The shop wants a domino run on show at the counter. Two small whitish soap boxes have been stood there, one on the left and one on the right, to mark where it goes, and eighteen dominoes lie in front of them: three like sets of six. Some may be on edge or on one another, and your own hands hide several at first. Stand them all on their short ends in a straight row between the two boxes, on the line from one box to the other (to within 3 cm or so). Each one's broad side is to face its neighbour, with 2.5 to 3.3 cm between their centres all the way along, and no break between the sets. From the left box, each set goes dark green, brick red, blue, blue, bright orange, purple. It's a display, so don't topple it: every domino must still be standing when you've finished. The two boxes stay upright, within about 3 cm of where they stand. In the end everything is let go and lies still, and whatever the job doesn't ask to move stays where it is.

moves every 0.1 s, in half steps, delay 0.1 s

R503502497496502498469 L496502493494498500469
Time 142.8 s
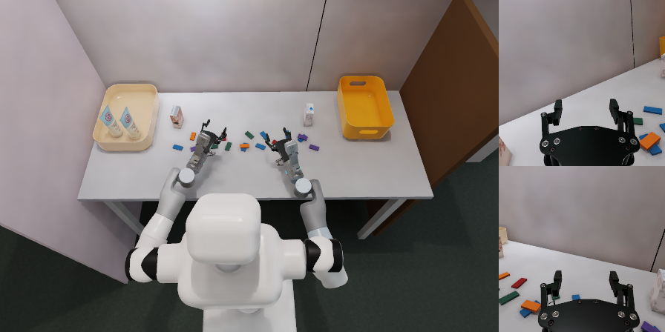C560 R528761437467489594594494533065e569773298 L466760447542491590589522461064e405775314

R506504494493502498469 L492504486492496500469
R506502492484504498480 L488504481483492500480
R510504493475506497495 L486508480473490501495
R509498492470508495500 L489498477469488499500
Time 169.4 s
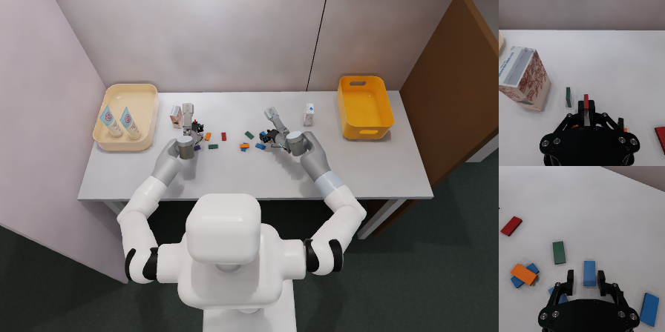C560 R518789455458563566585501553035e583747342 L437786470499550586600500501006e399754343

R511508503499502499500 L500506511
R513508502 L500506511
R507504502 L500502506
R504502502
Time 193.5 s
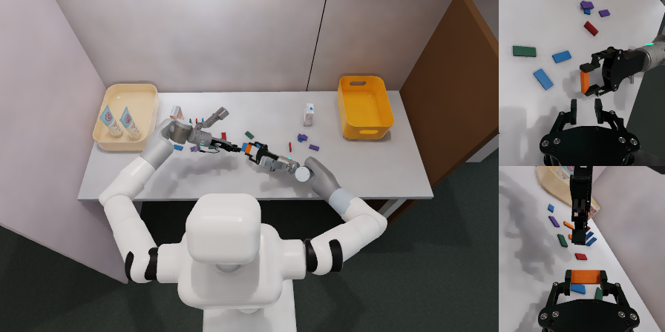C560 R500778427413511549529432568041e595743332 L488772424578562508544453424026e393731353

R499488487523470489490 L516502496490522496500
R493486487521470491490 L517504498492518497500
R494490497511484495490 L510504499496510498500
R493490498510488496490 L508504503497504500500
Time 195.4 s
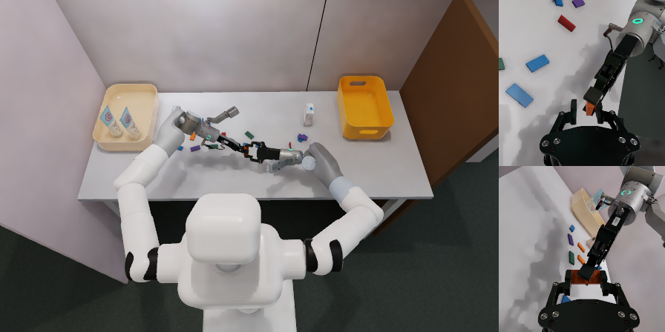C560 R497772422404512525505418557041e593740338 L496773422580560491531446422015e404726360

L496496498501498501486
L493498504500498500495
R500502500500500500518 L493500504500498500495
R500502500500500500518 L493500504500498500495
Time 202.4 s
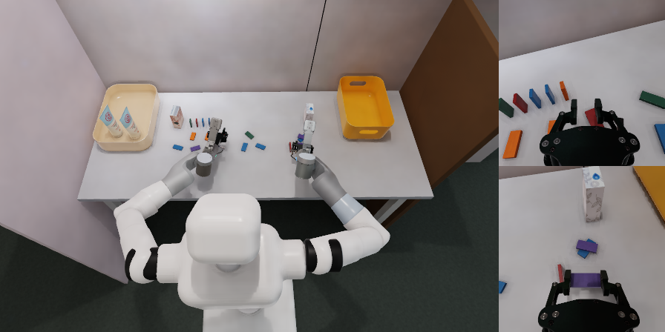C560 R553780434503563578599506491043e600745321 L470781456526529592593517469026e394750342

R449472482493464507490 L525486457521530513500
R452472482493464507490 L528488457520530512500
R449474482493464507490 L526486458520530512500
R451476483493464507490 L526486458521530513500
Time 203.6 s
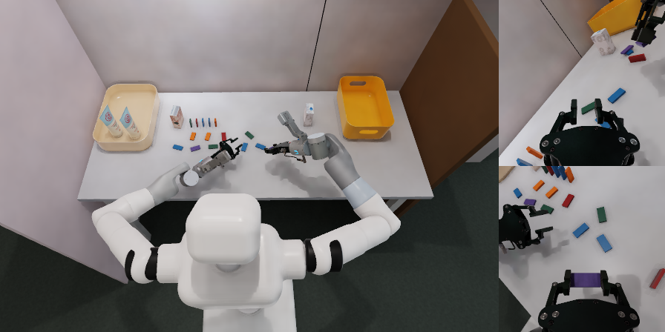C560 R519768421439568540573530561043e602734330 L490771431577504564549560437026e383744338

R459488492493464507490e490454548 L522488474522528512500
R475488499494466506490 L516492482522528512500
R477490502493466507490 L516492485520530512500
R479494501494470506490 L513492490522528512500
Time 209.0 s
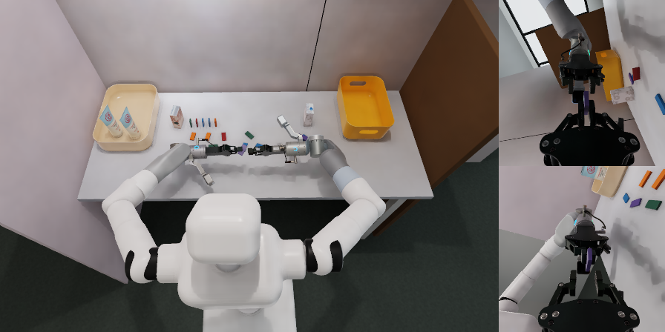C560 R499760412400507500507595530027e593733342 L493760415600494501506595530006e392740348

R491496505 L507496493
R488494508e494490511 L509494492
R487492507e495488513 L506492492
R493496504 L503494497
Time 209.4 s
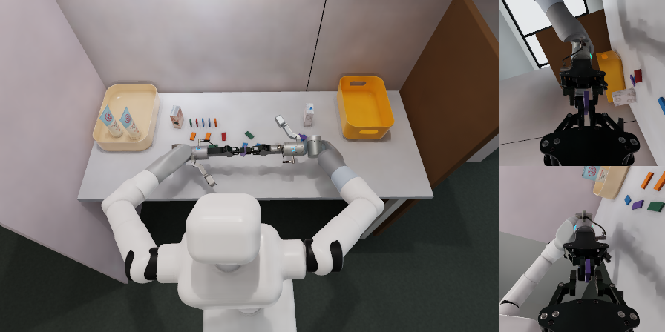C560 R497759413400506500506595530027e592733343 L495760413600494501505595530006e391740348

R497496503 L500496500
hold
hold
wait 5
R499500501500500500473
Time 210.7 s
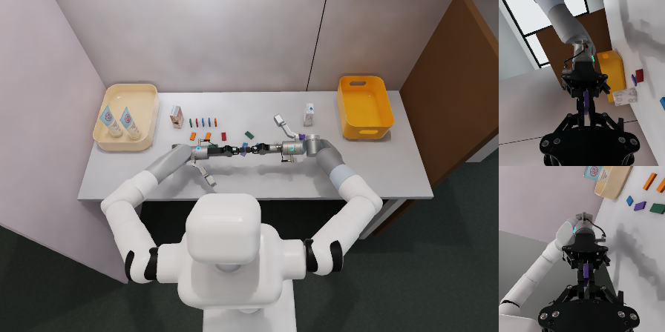C560 R497759414400505499505595530006e591733345 L495759414600494501506595530006e391740348

R501500501500500500495 L500500500500502500519
R514502498 L490500504500500500515
R526502492 L481500507
R540508501502502496495 L470504515493494498500
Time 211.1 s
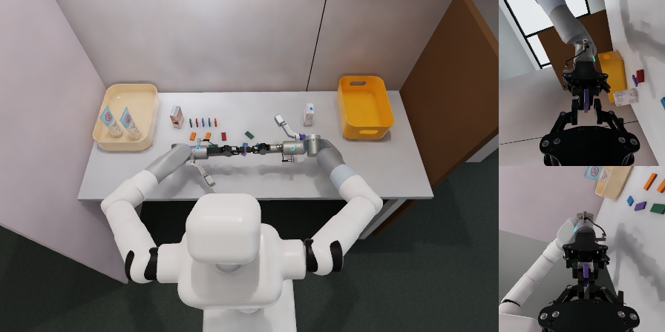C560 R500759414400505499505595531006e592732344 L492759414600493501507595529024e390740347

R546514511500504494495 L467506520487490495500
R548514521502506493495 L468512522480486491500
R546516528503506492495 L471514522473480489500
R542516532504508490495 L473518521471478489514
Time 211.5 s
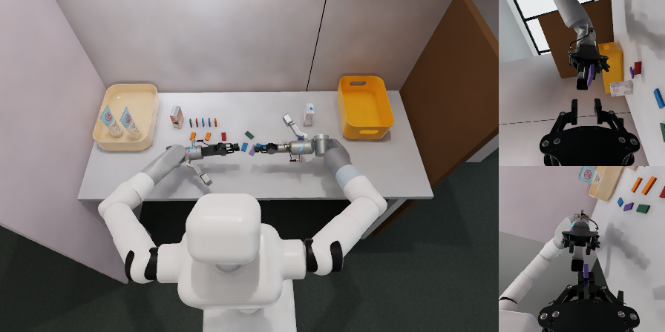C560 R508762417400509502509594532006e594731343 L487760419598488513510598517024e388741344

R540516533506512489495 L476516518472480488514
R539516532507512485495e513480496 L476518518471480487509
R542516535509514483495e514478495 L474518519469478488500
R540512536510516482495 L477520519469478488500
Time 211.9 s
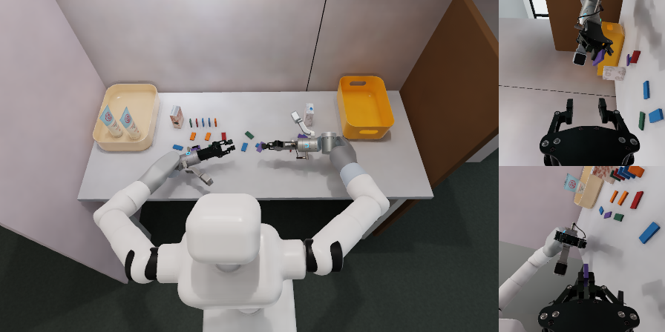C560 R515765424402519512522591535006e595728343 L481763424593484532518598497037e384744339

R539514535510516479495 L478518518471480487500
R537510533512518478495 L478520518469480488500
R536506538515520478495 L477518519471478489500
R536506535515522475495 L478516518472478488500
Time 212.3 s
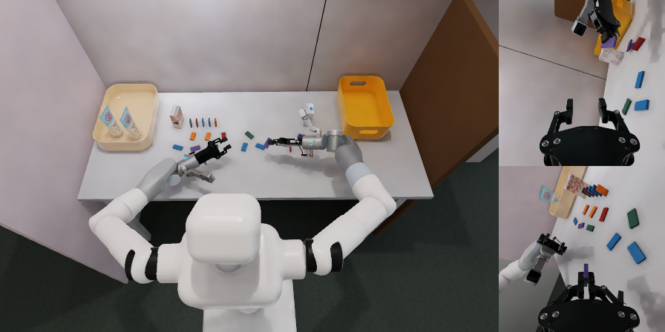C560 R523770432410534527542582538006e599726340 L476766429585484550529593479038e381746334

R536508535515524475495 L481518518471480487500
R535508533515522475495 L481518518469480488500
R535512533513522473495 L480518519469480488500
R532508533515522472495 L480516519471480487500e495512480
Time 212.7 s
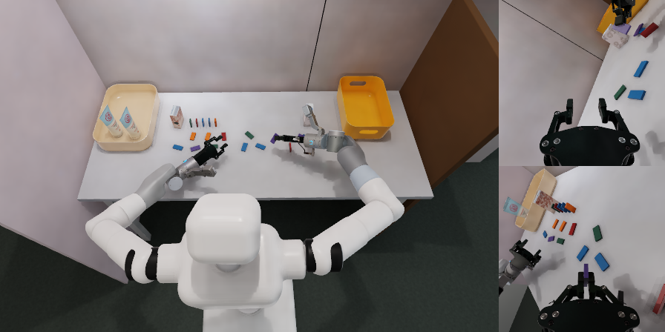C560 R530773440425547546565567536006e603724336 L471770434574490566543583465038e379747330

R532508533516522474495 L480518519471478487500e498514483
R532508533516522474495 L480516519471478487500
R533512532515522472495 L481516518472480488500
R530512535513522473495 L480516519472480488500
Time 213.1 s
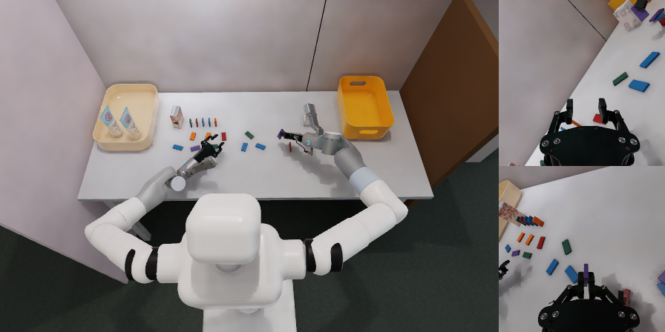C560 R538776447446555563583547530006e604724334 L466774439561500579557570456038e378749328

R530514535513522473495 L480518519471480487500
R525514532513520473495e488520508 L481516521471480487500
R523518530512520475495e484524510 L484514521471480487500
R522516534513518479495 L488512520471480487500
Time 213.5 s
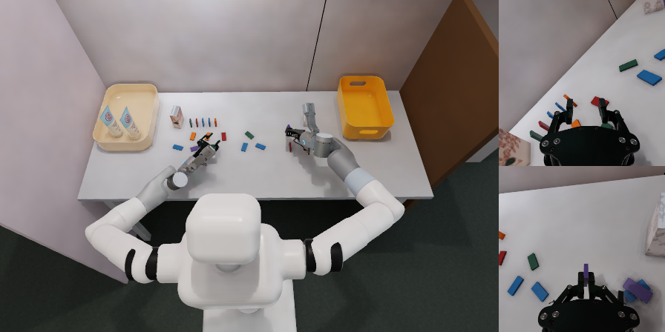C560 R546779455470557576595526518006e602726336 L461779444548514586570553452038e379749328

R522516534512516480495 L488514520471478487500
R522518532509516480495 L488512520473478487500
R516516526507514482495 L490510518473480487500
R512512522506510486495 L488510517472480485500
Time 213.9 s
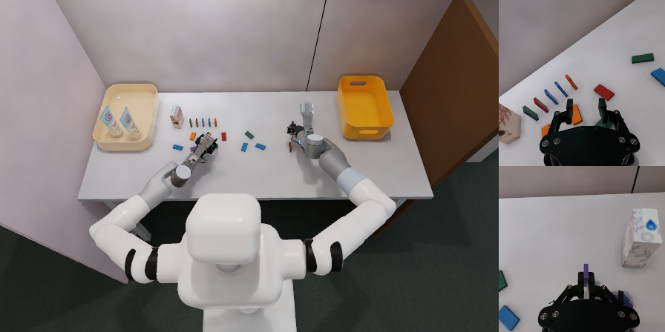C560 R551782463488554584599510507006e597729340 L456783448534532588584533456038e382751330

R511512517505510487495 L491506517472480485500
R512512519506510489495 L493506515471478487500
R507510519506506492495 L491506517472478488500
R510514516502504493495 L491504517473480487500
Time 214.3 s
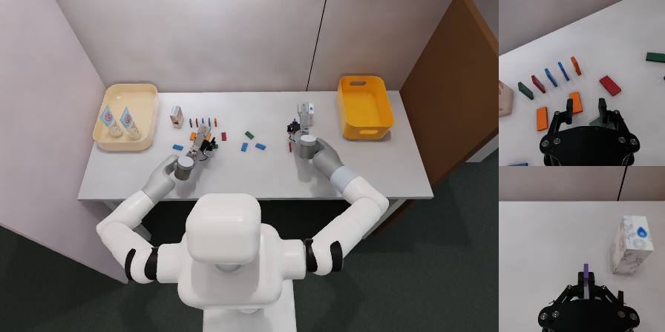C560 R553784466497551586600503502006e594731343 L454786450525547585591517464038e386753333

R508512517502504493495 L490506518473478487500
R505506511 L494502514485486493500e529514513
R501506510 L498500510490492493500
R504506513 L494510508486490491500
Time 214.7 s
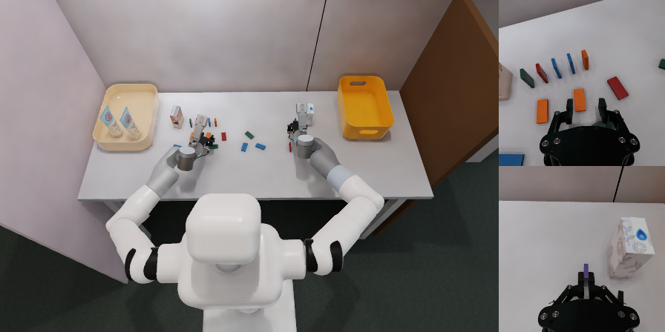C560 R554786469500550586600500500006e592732345 L452787453519557580596506472038e391755336

R502506514 L493510510485490493500
R500504508 L498502507492494497500
R500504508 L497502508496496498500
R500506511 L498508507494496497500
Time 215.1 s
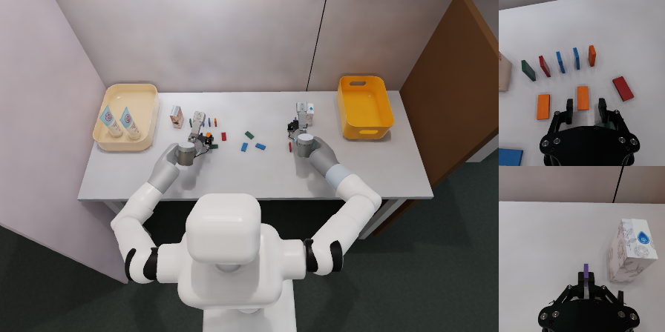C560 R554787471500550586600500500006e590732346 L451789454517562577597502477038e394755338

R500506511 L494508508494496497500
R500502506 L498502504
hold
hold
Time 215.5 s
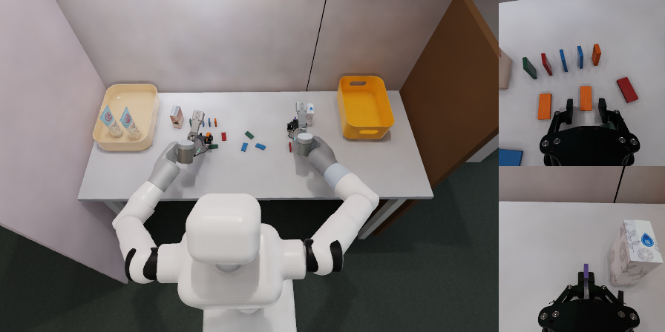C560 R554788472500550586600500500006e589733347 L449790455516564575598500479038e395755339

hold
hold
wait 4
R500508506 L500512503
R501514510 L500524506
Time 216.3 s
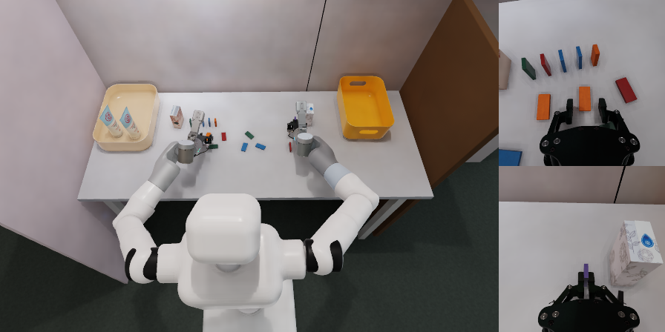C560 R555788473500550586600500500006e588733347 L450790455517563576598500479038e395755339

R500518511 L501532504
R498518510 L503532503
R498514507 L501524501
R497512503 L500516500
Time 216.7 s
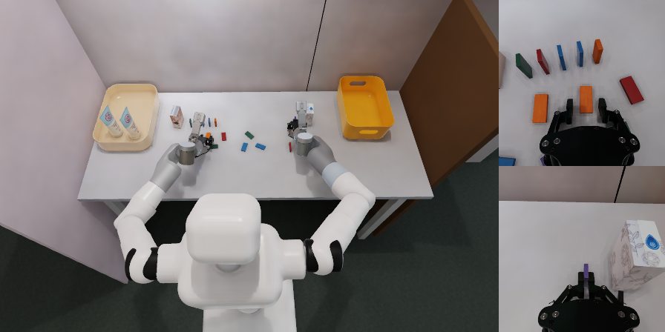C560 R555791475500550587600500500006e586734348 L450795456517563575598500479038e396756339

R499508501500500500514 L501508499501500501463
R497506500500500500514 L501506499501500501463
R497504500500500500511 L503504497500502500476
L503502497500502500484
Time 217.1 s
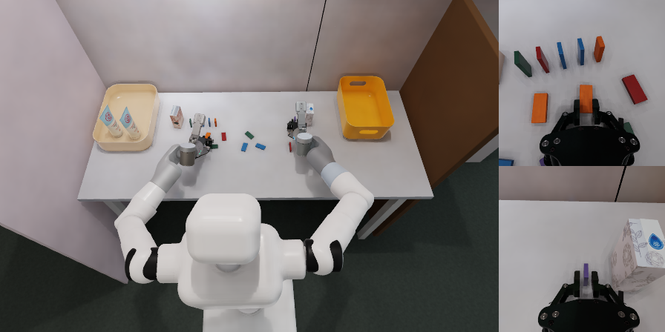C560 R555791475500550587600500500018e586734348 L450796456517563576598500479018e396756339

R499494487 L501490499500500500484
R499488476 L500476500500500500484
R498478463499500501500 L513456499501502499490
R494468453498500504500 L524444499503504497490
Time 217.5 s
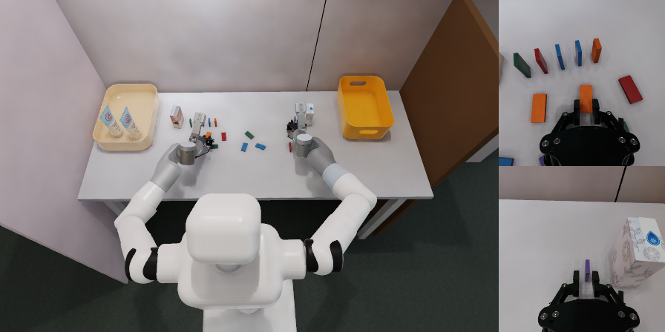C560 R554788469500550586600500500019e590733346 L451791456517563575598500478018e397756340

R477462456497498511508 L545452495504510496490
R464466462494496514508 L561462494506512494490
R454468469492494521505 L567474492504516493490
R448470472491492528500 L571480490503520492490
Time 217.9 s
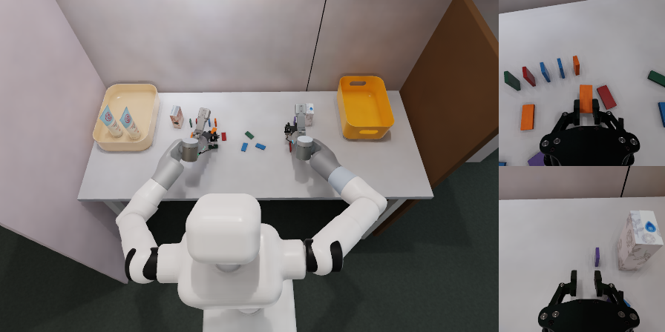C560 R547783462492554584599511503026e594731342 L462784455526561575595496470018e398755341

R447470476488492534500 L568482493504522490490
R445472478486492535500 L568486493507524487490
R445472480486490535500e500512492 L562490493507526487490
R444476479486490535500e497516494 L561494492507530487490
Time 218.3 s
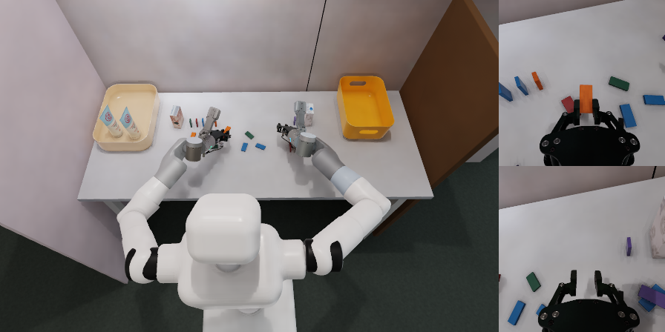C560 R535777458472557577593535507026e596731341 L477781453545554571587489453018e399753343

R442482480485492536500 L558492494509532486490
R438484482485490536500 L557494496509532486490
R452486488486490535500 L547496497507532487490
R465492492486492535500 L540498495506532486490
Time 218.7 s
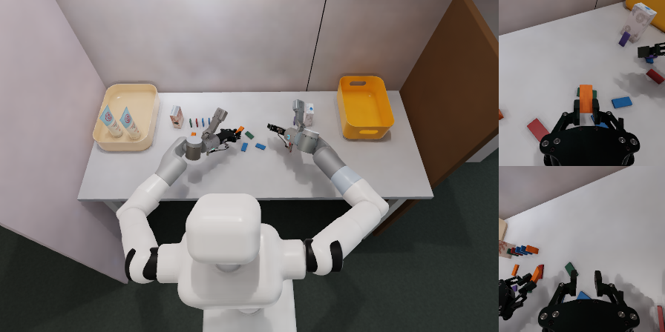C560 R522773453449554567578562508026e595733340 L491778451570542558569483429018e400750346

R476496495485492536500 L525498501507526487490
R477496497485492536500 L520500500506524489490
R482498498486492535500 L521500499504522490490
R477498497486492535500 L521500502504518493490
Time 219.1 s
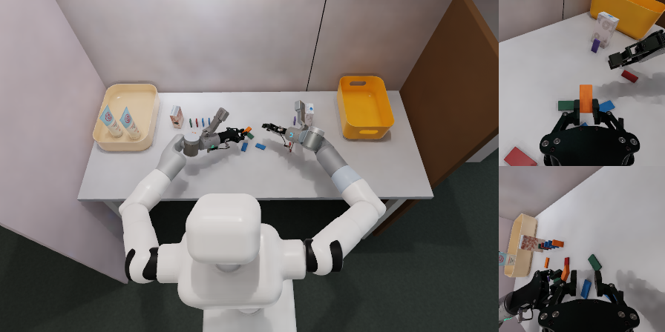C560 R517772452433546559561579507026e593735341 L496777450582533547555480419018e403748349

R479502498487494529500 L523498501503514494490
R477502499489494527500 L520496500503510494490
R486500500494496517500 L511498500503506497490
R489504500496498507500 L510500499
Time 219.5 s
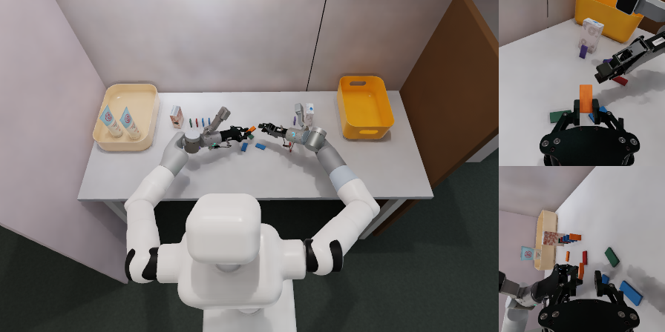C560 R513773451424538552546589502026e590738343 L500776450586529541547480414018e407747352

R486500500497498508500 L514498498500504500490
R483500500497498508500e483518502 L517498498
R490500501e486516500 L508498500
R489502500 L509498497
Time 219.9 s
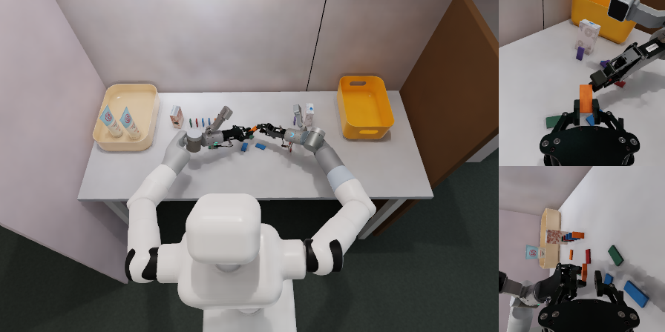C560 R511774451422536551542591501026e587739344 L502776450587529540546480414018e409746353

R489504500 L511498497501502499490
R487504501 L516496496
R493502501 L507500499
hold
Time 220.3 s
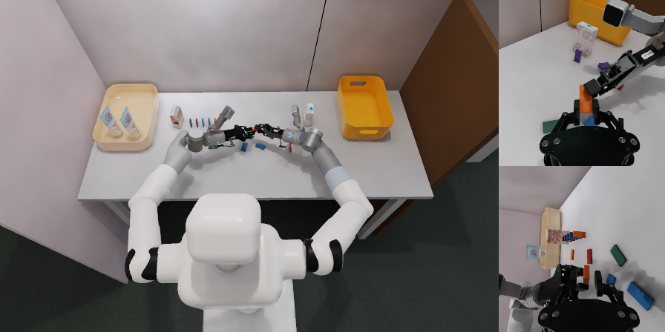C560 R509774451422536551542591501026e587740344 L504775450588528539545480413018e410746353

hold
hold
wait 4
R501500501500500503474
R501500501500502503474
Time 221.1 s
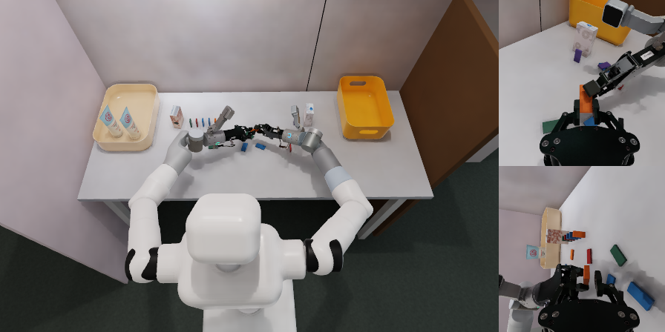C560 R509774452421535551541591501015e586741344 L504775450588528539545480413018e410746353

R500502500500500500486
R499500499500500500495
R500500500500500500495 L500498500500500500519
R500498500500500500495 L500498500500500500519
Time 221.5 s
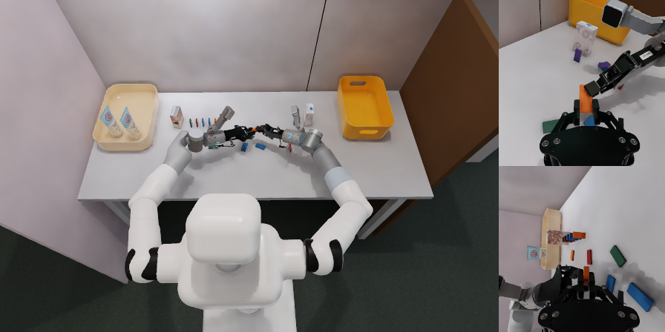C560 R509775452422535551541591501007e586741344 L504775450588528539545480413020e409746353

R510500504 L492498497500500500515
R522502509 L485498493
R538506516503502492495 L480500491499498501500
R548508521506504483495 L480500491498496504500
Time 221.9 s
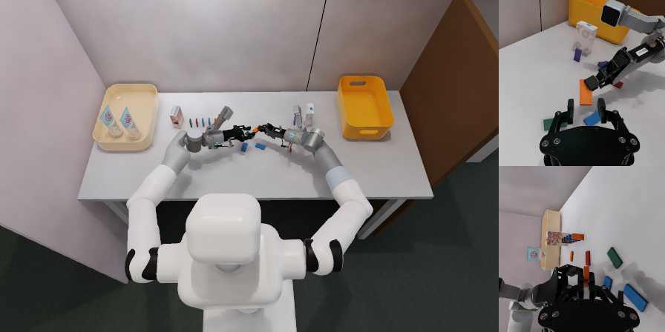C560 R515776454424537553545589502007e587739344 L501775449587529540546481413035e406747352

R555508520511506473495 L482498490498492504500
R556510518514510465495 L483500488498490504500
R552510514514510465495 L486504486496486507500
R548510512514508465495 L486506486494484508500
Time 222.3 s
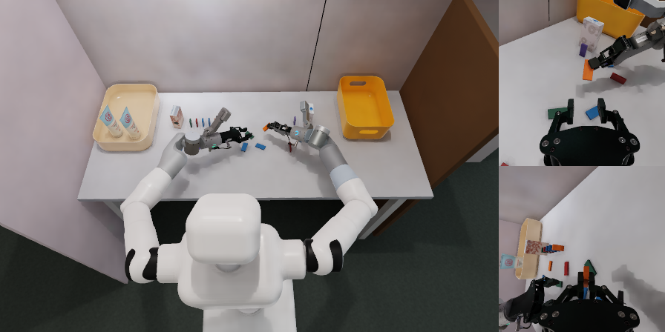C560 R525778458436547561563578505007e590737343 L498776448582534546554481418035e402748349

R552512514515508464495 L492508483496482510500
R551512515514508465495 L493512484495478513500
R549514514514508465495e507502493 L499514482494476514500
R545514515514508465495e503504494 L500514483494474514500
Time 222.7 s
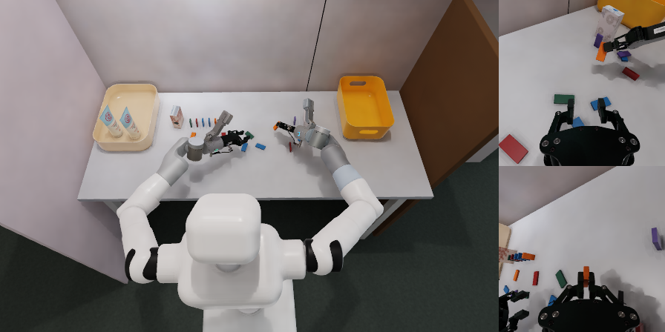C560 R536780462455555570582557508007e592736342 L495778446569543558569484430035e400752345

R534510512512510466495 L505514485494472514500
R524510508514510465495 L509514483491470514500
R515508505514506465495 L510512482491472514500
R515510505514506465495 L512512483493474513500
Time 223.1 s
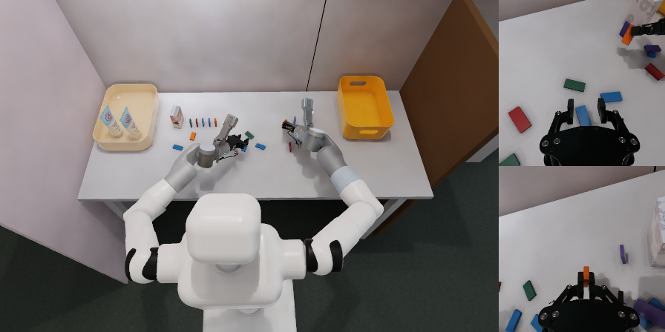C560 R544782465478556580595530505007e592736342 L493783444545555570587492451035e406757343

R514510509514508465495 L510514485494476511500
R508512509512508466495 L507514485496480510500
R504512510511506471495 L506514486494484508500
R503512511509504475495 L505516487496486507500
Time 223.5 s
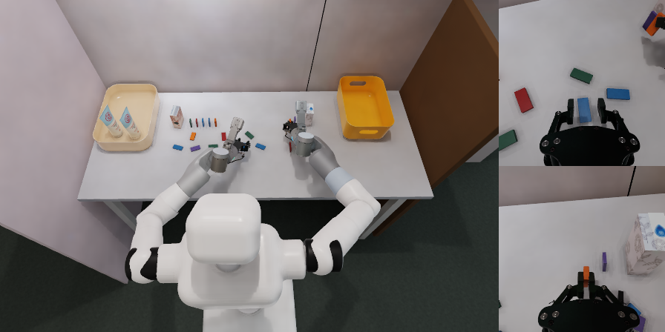C560 R548784468496551586600506501007e590737343 L493786442529561574594498465035e414761342

R501510507503502486495 L504510493497492503500
R497510508 L502510493497496503500
R500508511500500497495 L497510494497494503500
R500510511 L500512492499494501500e516512490
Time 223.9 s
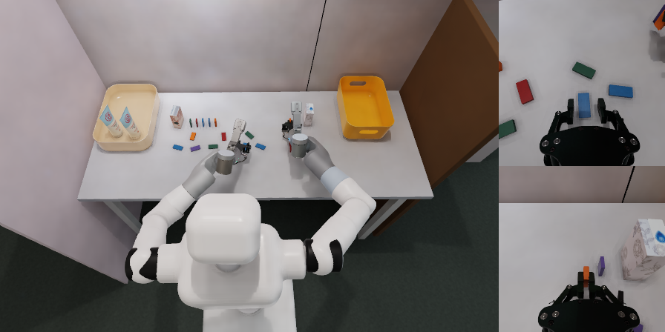C560 R548785470499551586600502500007e587738345 L493787441524562574595500469035e417763342

R498506507 L500508494
R498506507 L499510493
R498508510 L497508494499498501500
R498508510 L497508494
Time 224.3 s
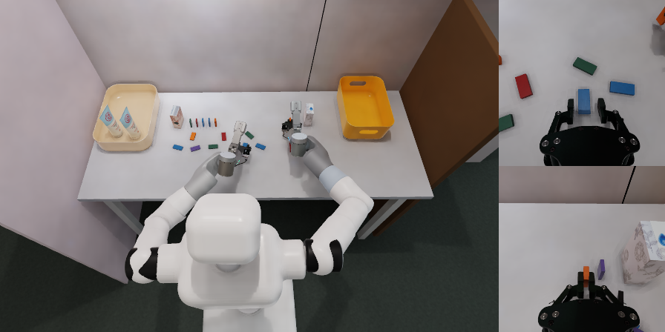C560 R548787472499551586600502500007e586738346 L492789440522563575596500472035e418764340

R498504504 L502504496
hold
hold
hold
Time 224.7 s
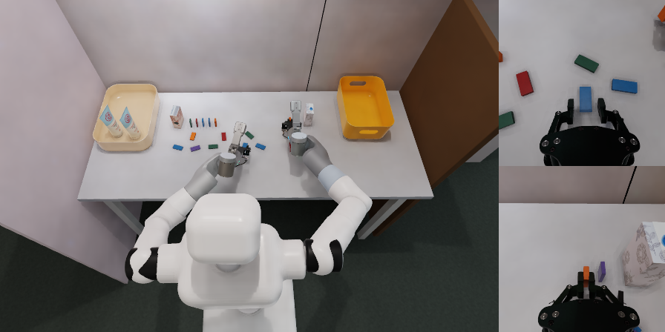C560 R548787472499551586600501500007e585738347 L492790439522563574596500472035e419765340

hold
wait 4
R498508507501500499495 L500512503
R497514511 L500524506
R497518511 L498532504
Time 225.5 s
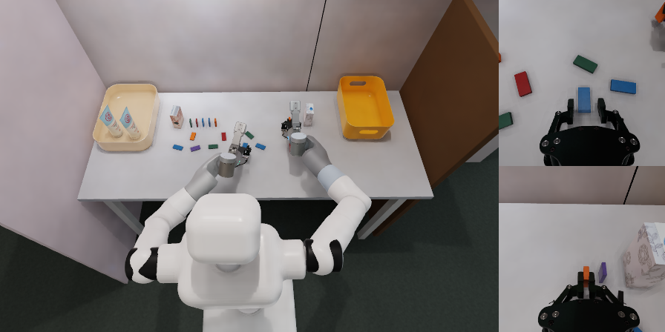C560 R547789474499550587600501500007e584738348 L493792440523563575596500471035e419765340

R498516513 L497534503
R501512510 L497526503
R501510507 L494518503
R501506504500500500514 L494508503500500500466
